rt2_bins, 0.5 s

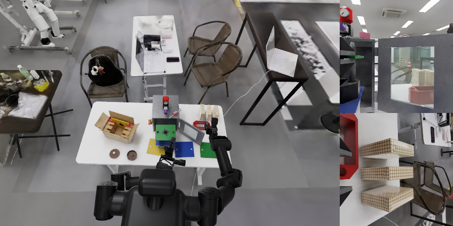R 669 -353 85, 84 0 -55, 0 -100 0, 44. L 470 -64 171, 98 -22 -1, -1 0 -100, 5. Camera -106 -48 1380, 56 2 -83, 6 -100 2

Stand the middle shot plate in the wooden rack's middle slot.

0 128 128 128 128 128 128 147 129 128 148 128 127 128 255
